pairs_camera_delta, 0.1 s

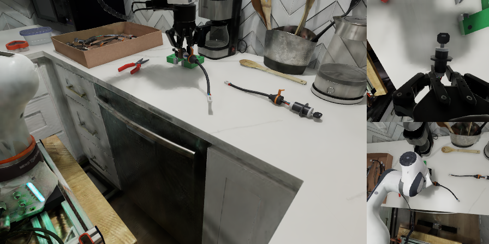R 4 -246 842, 0 83 56, 87 -27 41, 27. Camera 392, -2 -81 -58

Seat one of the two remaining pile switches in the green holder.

position x=-2 y=-25 z=+25 rotation rx=+1.2 ry=+12.2 rz=+7.9 grip=-27
